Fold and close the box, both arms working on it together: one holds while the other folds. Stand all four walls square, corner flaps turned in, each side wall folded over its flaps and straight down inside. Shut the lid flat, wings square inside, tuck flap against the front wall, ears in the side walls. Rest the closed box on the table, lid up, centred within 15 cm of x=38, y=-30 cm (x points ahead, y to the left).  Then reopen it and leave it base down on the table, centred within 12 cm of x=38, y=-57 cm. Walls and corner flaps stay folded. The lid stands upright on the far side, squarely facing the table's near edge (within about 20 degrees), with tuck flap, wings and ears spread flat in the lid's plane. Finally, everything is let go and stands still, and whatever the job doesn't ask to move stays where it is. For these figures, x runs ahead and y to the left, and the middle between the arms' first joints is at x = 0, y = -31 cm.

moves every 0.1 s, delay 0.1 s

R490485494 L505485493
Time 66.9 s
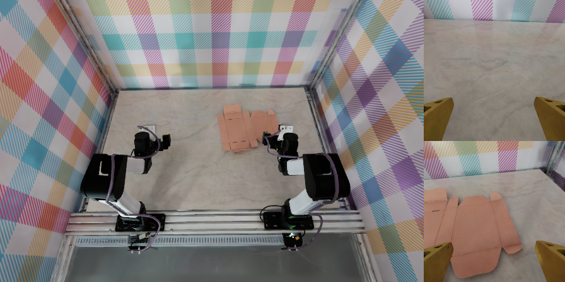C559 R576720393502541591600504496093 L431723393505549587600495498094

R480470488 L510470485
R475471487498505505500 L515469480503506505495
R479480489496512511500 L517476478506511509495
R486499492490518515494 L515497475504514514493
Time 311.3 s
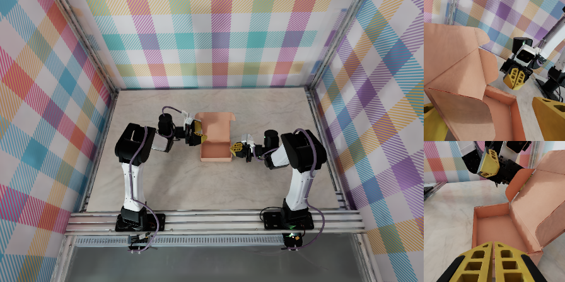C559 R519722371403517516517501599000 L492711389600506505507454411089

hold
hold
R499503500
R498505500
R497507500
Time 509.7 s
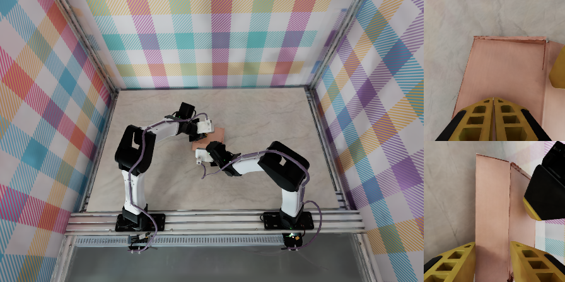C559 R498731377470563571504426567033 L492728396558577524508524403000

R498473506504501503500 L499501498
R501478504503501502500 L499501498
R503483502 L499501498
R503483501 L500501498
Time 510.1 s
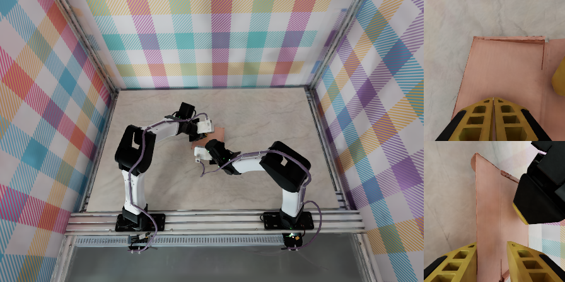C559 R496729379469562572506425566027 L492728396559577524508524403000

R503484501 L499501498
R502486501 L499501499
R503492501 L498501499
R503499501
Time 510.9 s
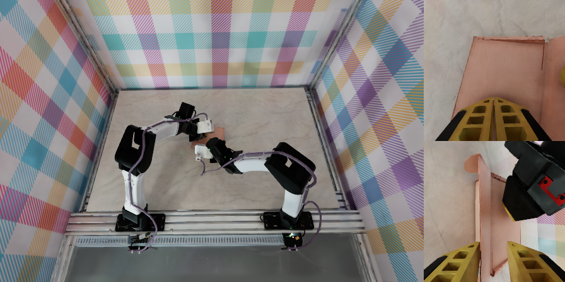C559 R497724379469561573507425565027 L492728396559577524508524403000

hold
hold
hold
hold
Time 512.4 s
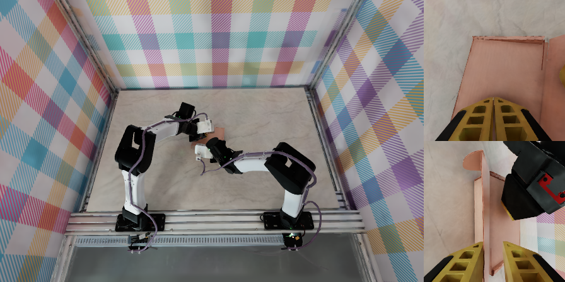C559 R497724379469560574507424565018 L492728395558578523508523403000

R499503500500500500494 L498484501
R499504500 L498484501
R500504500 L498481502
R500504500 L498478503
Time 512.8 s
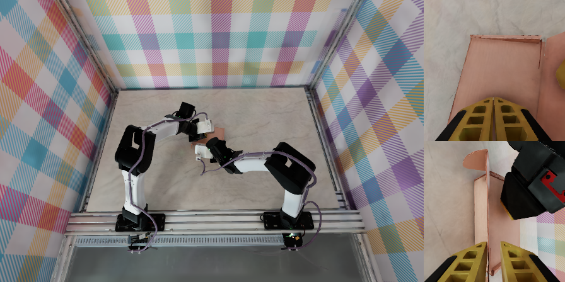C559 R497724379469560574507424565012 L491728395558579522508521403000

R500504500 L498478504503500499500
R499504500500500500495 L499478506504500498500
R500504500500500500495 L500477507505500498500
R500505500 L501477508505500497500
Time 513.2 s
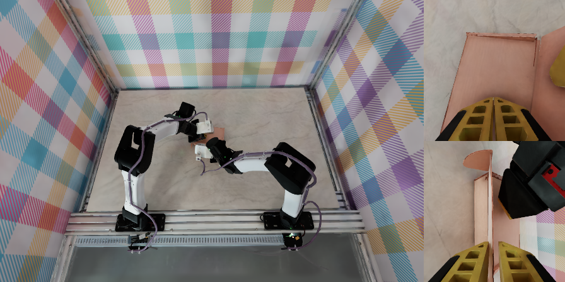C559 R497724379469560574507424565007 L491728393557580520508519402000

R500504500 L501477509505500497500
R500504500 L501477509506500497500
R500504500 L502478510506500497500
R500503499500500500496 L503478512507500496500
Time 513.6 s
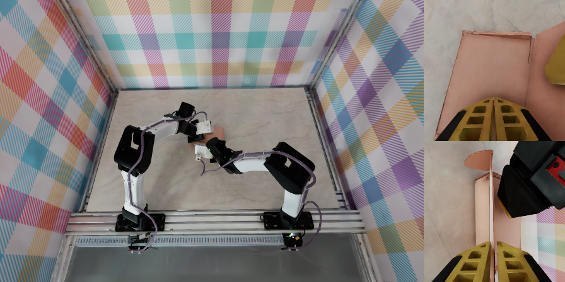C559 R497725379469560574507424565004 L490728392555581518508517402000

R501503499 L505479513508501496500
R501501499 L506482512507501496500
R502502498 L506486510506501496500
R502503498 L506489508505501497500
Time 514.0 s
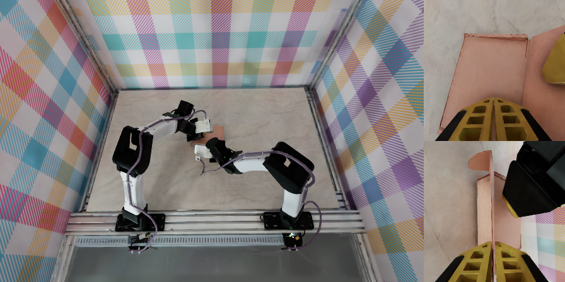C559 R497725380469559574508424564001 L489725394556580520508519402000

R502503498 L505492506504500497500
R502503498 L504494505503500497500
R502503498 L504496503
R502503498 L503498501
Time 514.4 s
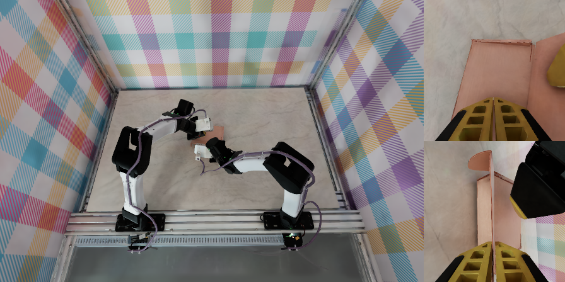C559 R497725380469559574508424564001 L490723395557579523508523403000

R502503498 L502500499
R501502498 L501501498
R501501499 L501501498
L500502498
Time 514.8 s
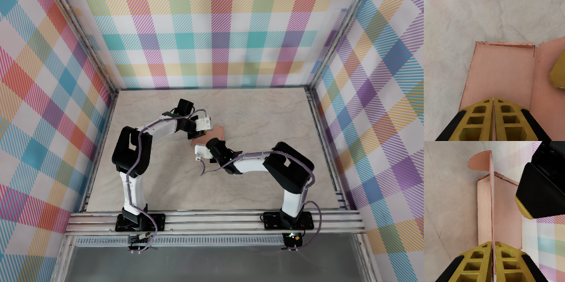C559 R497725379469560574507424564001 L491723396558578524508524403000

L500502498
L500502498
L499502498
L499502498
L499502498
L499502498
L499502498
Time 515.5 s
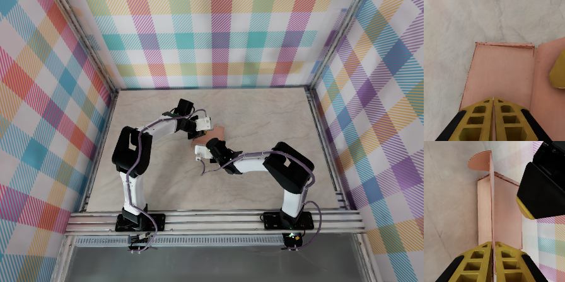C559 R497725379469560574507424565001 L491723396558578524508523403000

L499502498
L499502498
L499502499
L499502499
L499502498
L499502499
L499502499
L500502499
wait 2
L493500500495502495500
L486497501491503489500
L480496503487504484500
L480495503486506481500
L486496501485508479500
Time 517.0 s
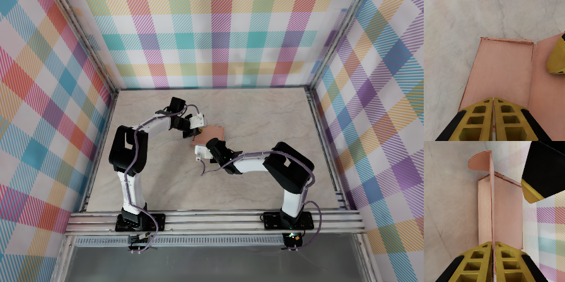C559 R497725379469560574507424565001 L485720397566573519512515402000

L490500499484510479500
L491507494488506478500
L492511490493501476500
L492513488497497475500
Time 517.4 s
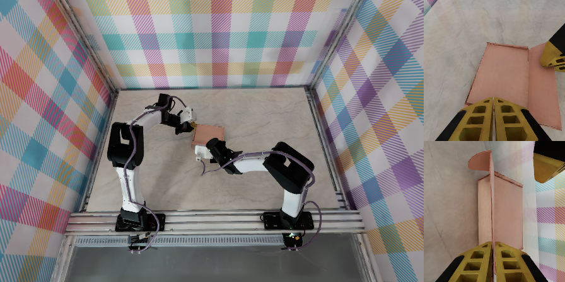C559 R497725379469560574507424565001 L479718398580559511511502401000

L493510492501495475500
L497494504506496480500
L498486510510496482500
L498484510510496483500
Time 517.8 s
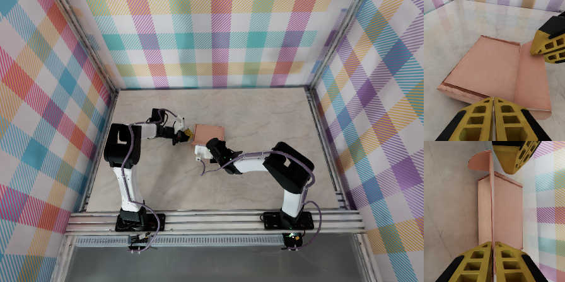C559 R497725379469560574507424565001 L475726393589543513518493402000

L496489505508496484500
L496490505506496487500
L499492508506498491500
L503497507505499494500
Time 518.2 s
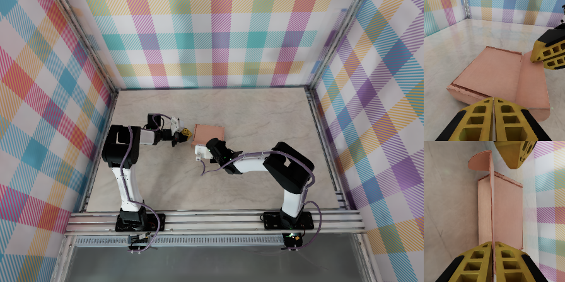C559 R497725379469560574507424565001 L474724393593530520523495403000

L504504505504500497500
L503509502
L503511500
L502513499
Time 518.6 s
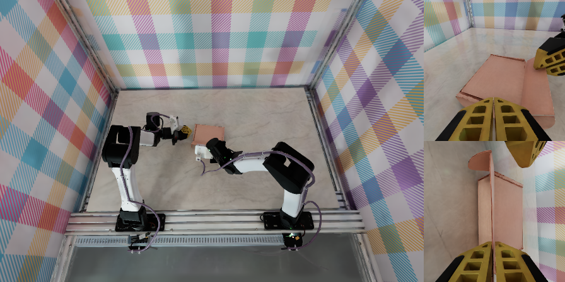C559 R497725379469560574507424565001 L474721395594526523524500403000

L502514498
L502514498497501500500
L502514498497501500500
L502513498497501500500
